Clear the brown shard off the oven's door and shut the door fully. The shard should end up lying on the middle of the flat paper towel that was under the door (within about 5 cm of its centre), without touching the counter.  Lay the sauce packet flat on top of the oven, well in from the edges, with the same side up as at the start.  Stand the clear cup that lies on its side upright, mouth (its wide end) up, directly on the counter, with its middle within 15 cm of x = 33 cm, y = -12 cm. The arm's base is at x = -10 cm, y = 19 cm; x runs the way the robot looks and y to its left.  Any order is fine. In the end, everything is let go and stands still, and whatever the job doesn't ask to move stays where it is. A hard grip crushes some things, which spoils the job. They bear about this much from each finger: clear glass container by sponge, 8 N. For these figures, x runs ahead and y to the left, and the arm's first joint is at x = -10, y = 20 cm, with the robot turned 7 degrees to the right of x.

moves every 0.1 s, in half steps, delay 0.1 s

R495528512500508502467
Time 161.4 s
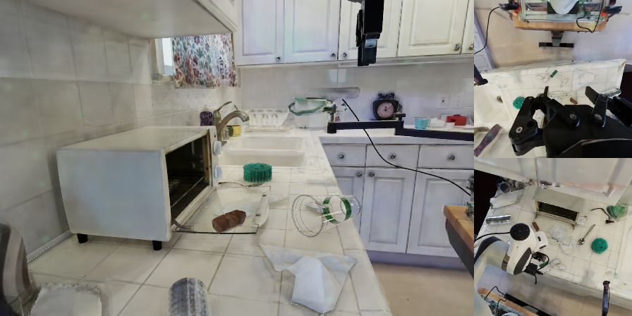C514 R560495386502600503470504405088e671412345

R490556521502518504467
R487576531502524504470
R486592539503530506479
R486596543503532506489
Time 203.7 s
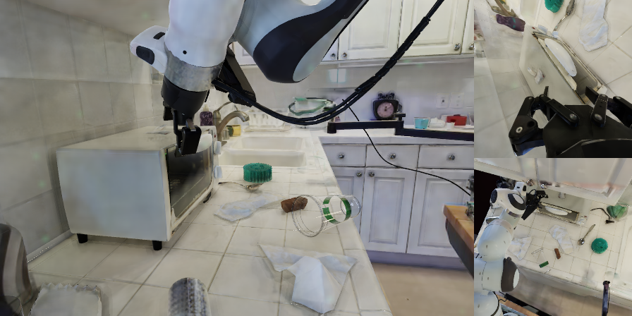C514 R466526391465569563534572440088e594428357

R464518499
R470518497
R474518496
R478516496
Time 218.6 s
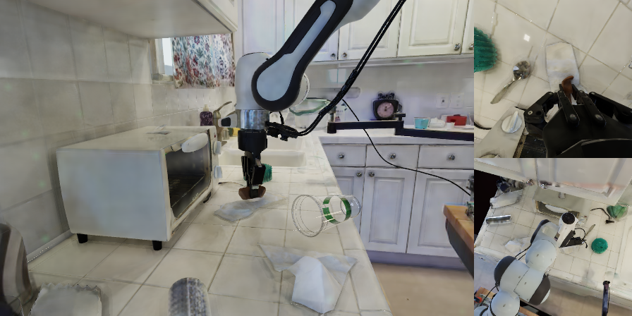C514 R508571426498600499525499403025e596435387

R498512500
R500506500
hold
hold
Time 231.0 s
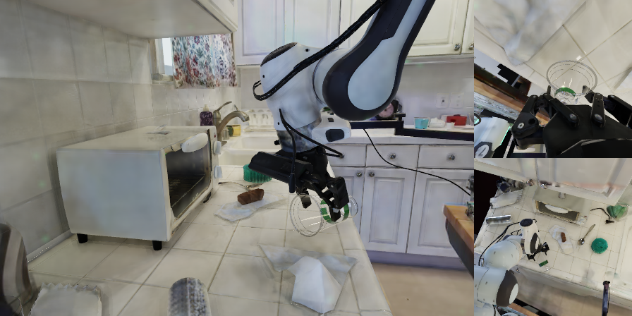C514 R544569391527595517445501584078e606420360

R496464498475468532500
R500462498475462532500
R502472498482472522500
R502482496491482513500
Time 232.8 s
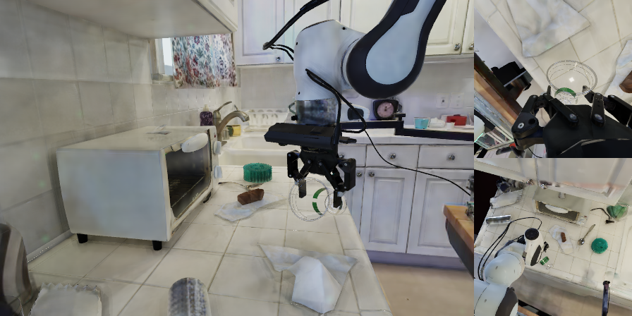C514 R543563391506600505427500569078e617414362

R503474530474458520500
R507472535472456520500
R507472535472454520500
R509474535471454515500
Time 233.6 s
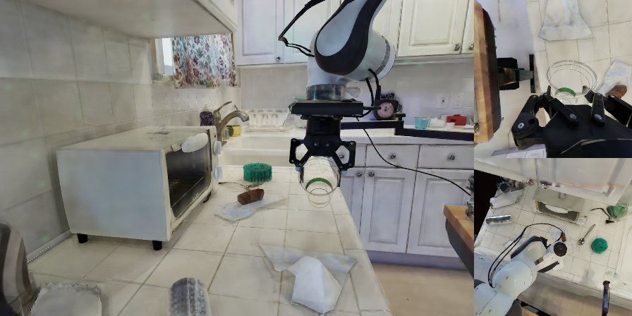C514 R547556403492596475404499529078e621413369

R491484555459454506500
R491492559460456502500
R488496561458456500500
R488500563458456498500
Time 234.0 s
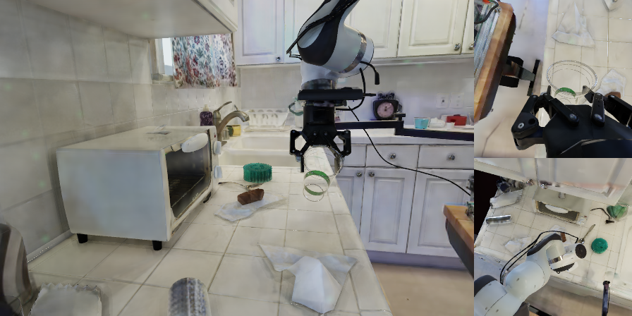C514 R548553410495591459401499510078e618416375

R490502565458454496500
R494506568459454492500
R498508570459452488500
R498510568461452486500
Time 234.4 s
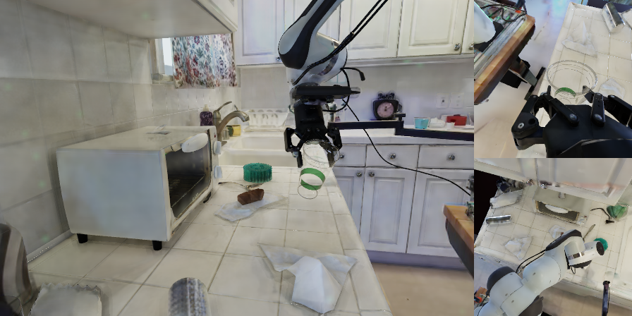C514 R549551418505581442401498489078e610424385

R498512564461452484500
R497514560461452482500
R497516554464454481500
R494516544473466484500
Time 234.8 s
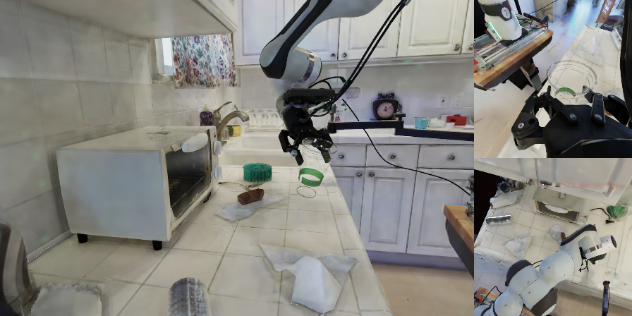C514 R551550427524567430406498466077e600440398

R495516538474466482500
R499512534474464480500
R499508530480468482500
R498514528478466480500
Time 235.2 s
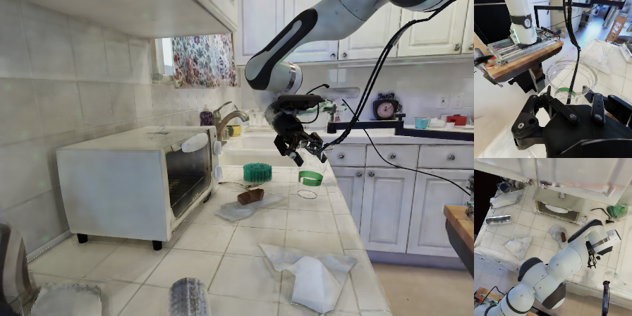C514 R551551430539556427412498452077e594456406

R498514524476462476500
R498520520482468480500
R495530516489478485500
R497532512495488490500
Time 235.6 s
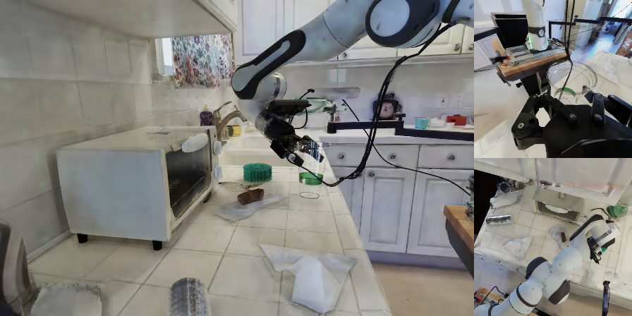C514 R551553432552546428419498441077e590471409

R499518510499492492500
R501510510503494494500
R503510508503494494500
R504510504503494492500
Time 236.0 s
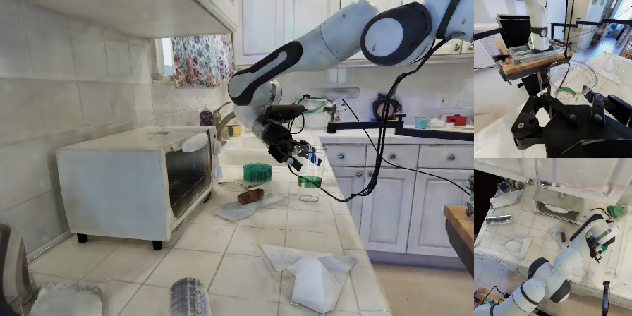C514 R550554433553545428420497440077e589478411

R504510502503494492500
R506510501501494492500
R504508500503496494500
R500508500503498494500
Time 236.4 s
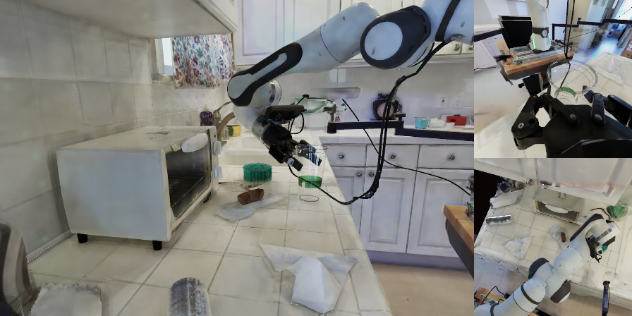C514 R551554433555544428421498439077e588480411

R500506500
hold
R498492500
R498488500
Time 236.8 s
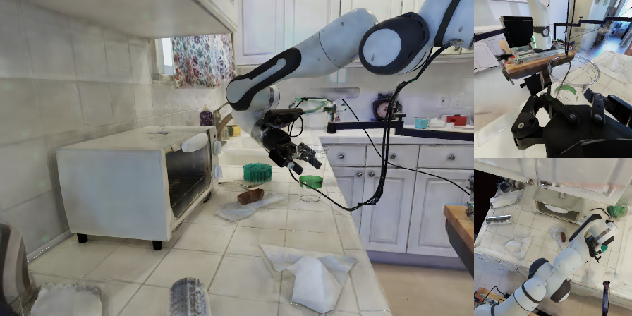C514 R551556433556543429422500438077e588482411

R500490500
R500494498
R502498498
R500498496
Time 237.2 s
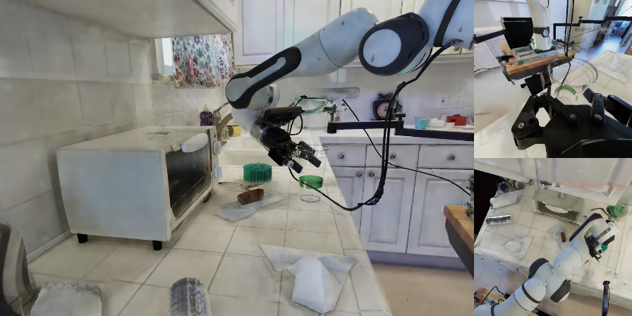C514 R551555433556544430422501438077e588482411

R500498496
R500498496
R500498496
R500498496
R500498496
R500498496
R500498496
R500498496
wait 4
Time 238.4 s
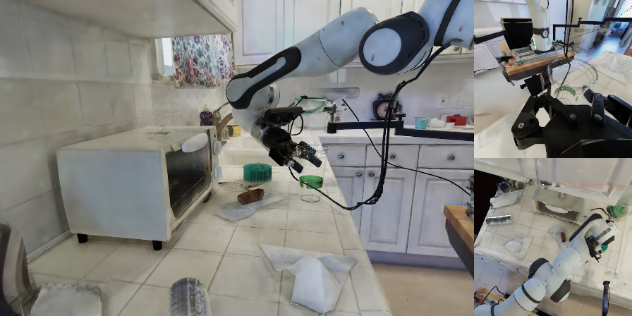C514 R551555433556543429421501438077e588482410

hold
hold
R498504502500500502511
R498504502500500502511
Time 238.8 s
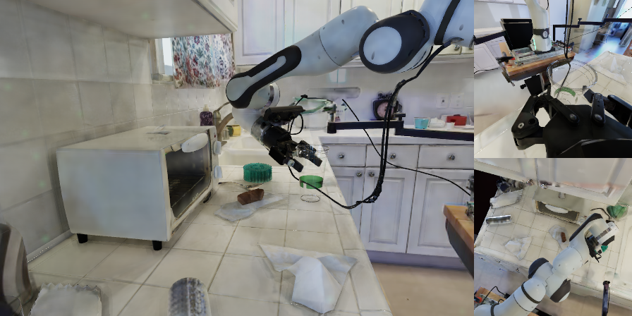C514 R551555433556543429421501438079e588481410

R498504502502500502509
R498504502
R498504502
hold
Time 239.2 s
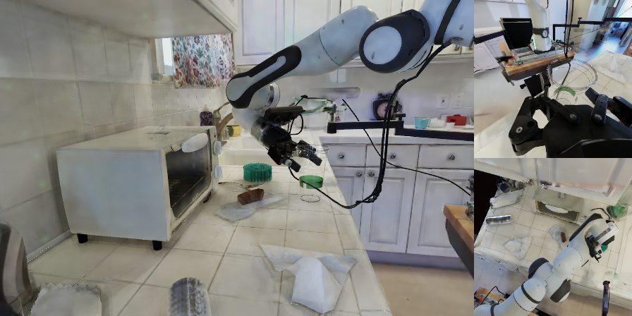C514 R551555433556543429421501438088e588481410

hold
hold
hold
hold
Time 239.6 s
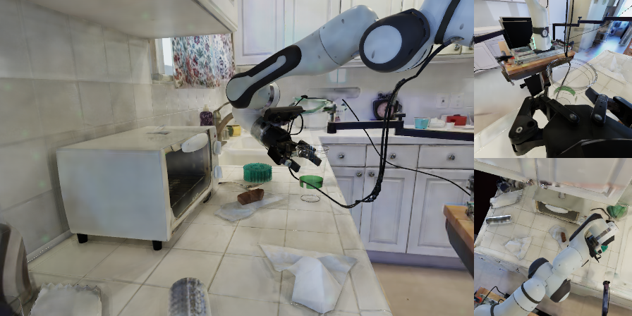C514 R550555433555544429421501439088e588480410

R486490519509498507500
R472478540519498516500
R461460553528498523500
R461442559532498525500
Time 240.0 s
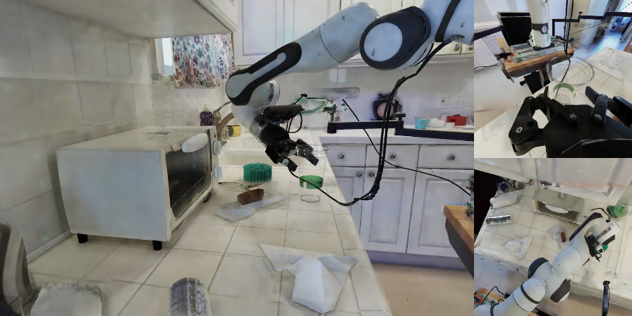C514 R547554437552552432421500439088e588476410

R467420553534498527500
R476406546536496527500
R492428527524494518500
R507454509513494507500
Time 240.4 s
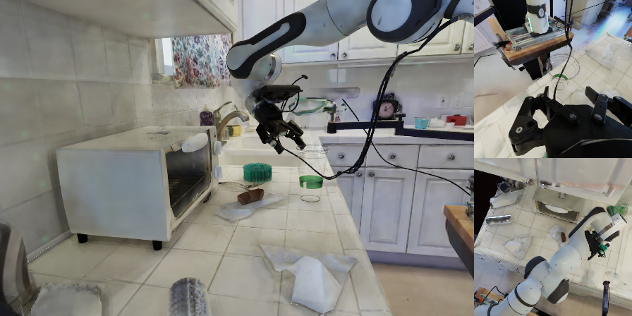C514 R539542445542570442420499440088e590464407

R516486499506494501500
R516512499502494498500
R516518503500494498500
R512514505500494498500
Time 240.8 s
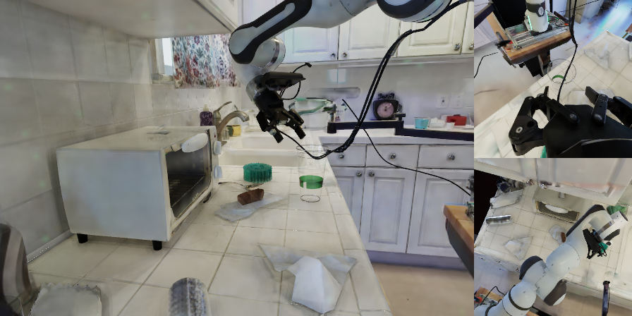C514 R540539444541572444420499440088e592456405

R505506507
R499500506
R495498506
R496498504
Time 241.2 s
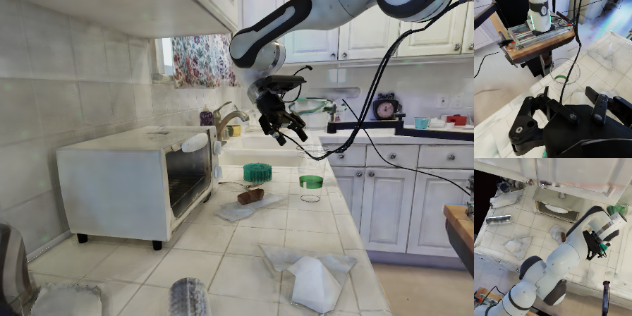C514 R542541444543571445421500438088e592456405

R496498504
R496498504
R496496504
R496498504
hold
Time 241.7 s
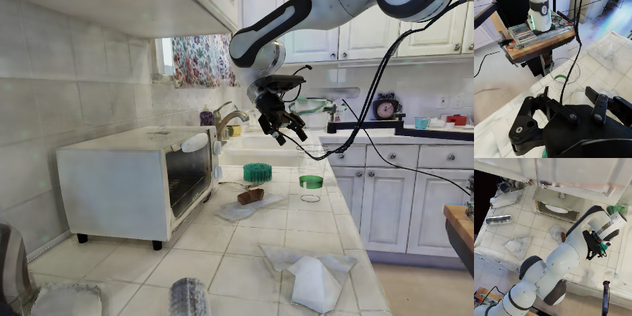C514 R541540445543572445421500438088e592456405

hold
hold
hold
hold
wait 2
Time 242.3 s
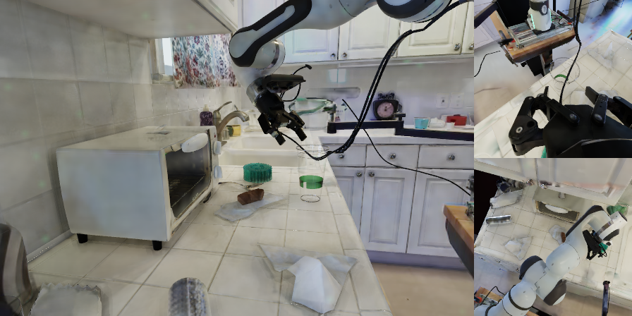C514 R541540445543572445421500438088e591456405

hold
hold
R502496498
R502496498
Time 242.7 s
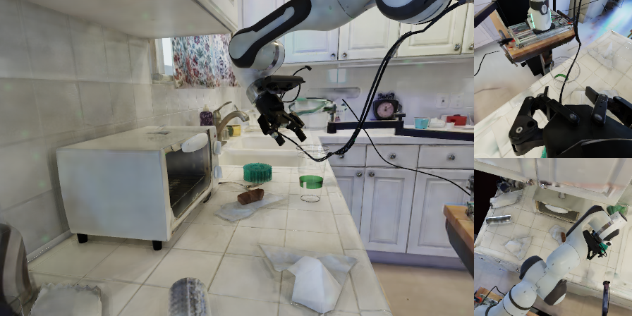C514 R541541445543572445421500438088e591457405

R502496498
hold
hold
hold
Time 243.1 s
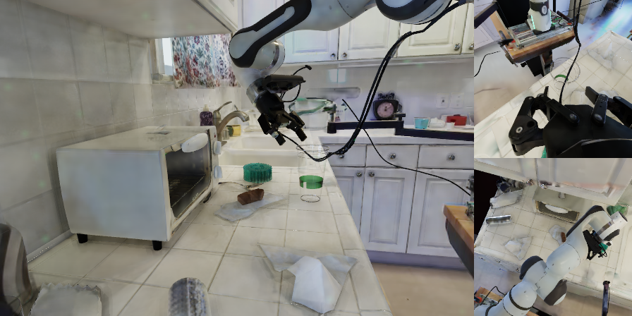C514 R541540445543572445421500438088e591457405

done
